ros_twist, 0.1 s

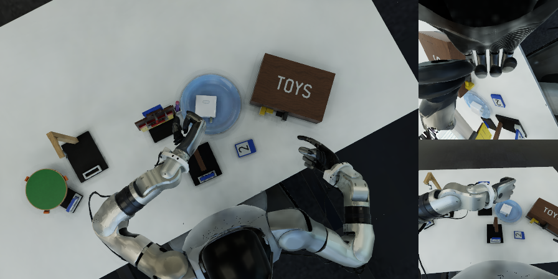R 140 -273 94, 72 69 6, -31 24 92, 81, tips -15 -45 139, -18 -143 131, 5 -76 88, 19 -80 86, 30 -85 75. L 330 -17 219, 87 10 -48, 5 -99 -11, 21, tips -1 79 134, -4 114 133, 7 79 84, 22 81 85, 36 82 77. Camera 183 -22 1339, 6 -3 -100, -40 -92 0

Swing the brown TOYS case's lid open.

right_twist: {linear: {x: 0.087, y: -0.023, z: -0.023}, angular: {x: 0.50, y: 0.07, z: -0.24}}
right_gripper: {position: 0.084}
right_thumb: {thumb_x: 0.000, thumb_y: 0.000, thumb_z: 0.000}
right_index: {index_x: 0.000, index_y: 0.000, index_z: 0.000}
right_middle: {middle_x: 0.000, middle_y: 0.000, middle_z: 0.000}
right_ring: {ring_x: 0.000, ring_y: 0.000, ring_z: 0.000}
right_little: {little_x: 0.000, little_y: 0.000, little_z: 0.000}
left_twist: {linear: {x: 0.000, y: 0.000, z: 0.000}, angular: {x: 0.00, y: 0.00, z: 0.00}}
left_gripper: {position: 0.024}
left_thumb: {thumb_x: 0.000, thumb_y: 0.000, thumb_z: 0.000}
left_index: {index_x: 0.000, index_y: 0.000, index_z: 0.000}
left_middle: {middle_x: 0.000, middle_y: 0.000, middle_z: 0.000}
left_ring: {ring_x: 0.000, ring_y: 0.000, ring_z: 0.000}
left_little: {little_x: 0.000, little_y: 0.000, little_z: 0.000}
